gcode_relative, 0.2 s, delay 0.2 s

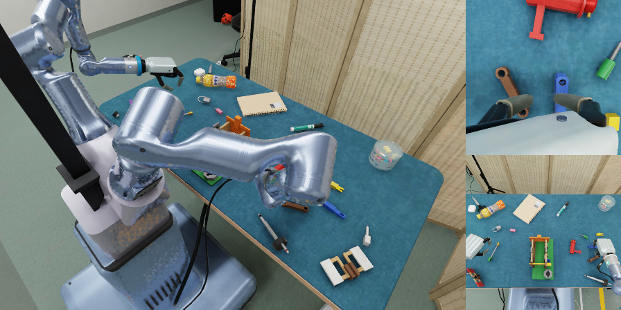R 411 -335 62, -1 16 -99, 100 0 -1, 25, tips -6 72 133, -4 121 140, -12 86 85, -30 85 81, -49 91 78. L 382 275 184, 16 -33 -93, 91 -31 27, 18, tips -8 73 133, -6 117 140, 5 86 86, 23 87 81, 41 93 79. Camera -130 -521 780, 49 47 -73, 68 -73 0

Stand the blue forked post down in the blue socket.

T1 G91 G1 X4.1 Y-10.8 Z-0.6 A-2.3 B0.0 C-0.1 S31.5
T2 G91 G1 X1.1 Y-0.6 Z0.7 A0.1 B-0.1 C-0.2 S22.7
